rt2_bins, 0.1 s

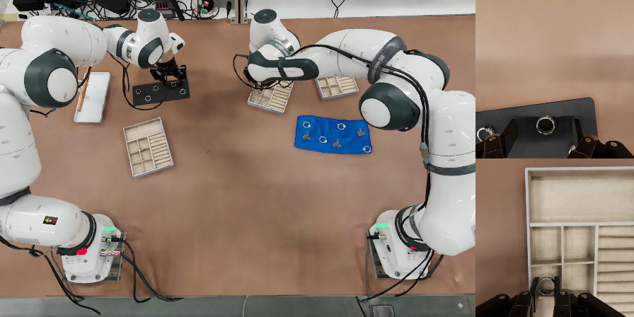R 584 -70 39, 0 0 -100, -36 -93 0, 21. L 623 293 16, 0 0 -100, 1 -100 0, 67. Camera -113 14 1035, 35 1 -93, -1 -100 -1

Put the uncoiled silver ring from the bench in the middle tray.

0 129 129 128 128 127 128 238 128 128 128 128 128 128 72
